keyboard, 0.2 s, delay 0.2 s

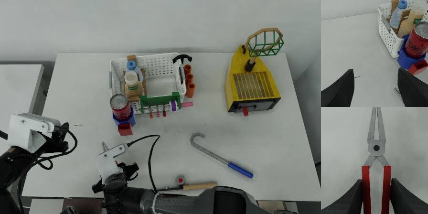R -167 796 164, -22 86 47, 89 -3 46, 30. L -290 587 239, 19 58 79, 97 0 -24, 49. Camera 854, -2 90 44, 100 3 0

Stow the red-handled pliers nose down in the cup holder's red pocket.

R> d13 r5 w2 i2 q6 l5 x11 L> x1
